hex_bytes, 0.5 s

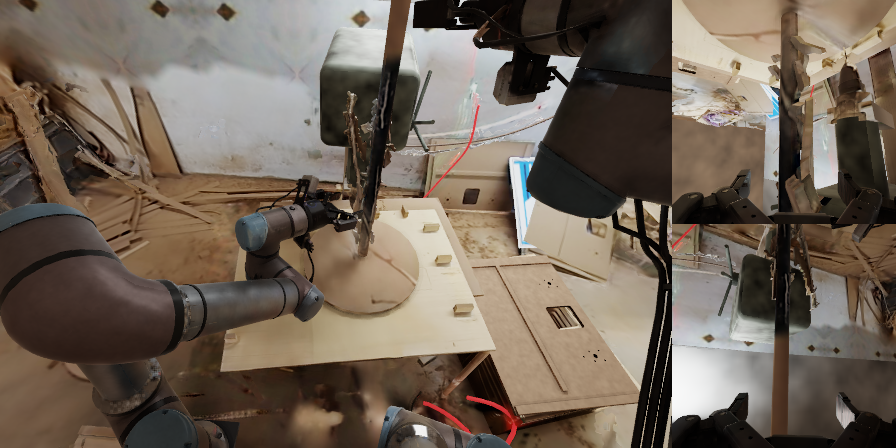R 153 105 499, -30 23 93, -95 1 -31, 88. L 57 576 612, 75 26 60, -63 -1 78, 87. Camera 905, 2 73 68, 100 -3 0

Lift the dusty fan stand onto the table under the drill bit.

8008008008008008000018007FD71580080080000C
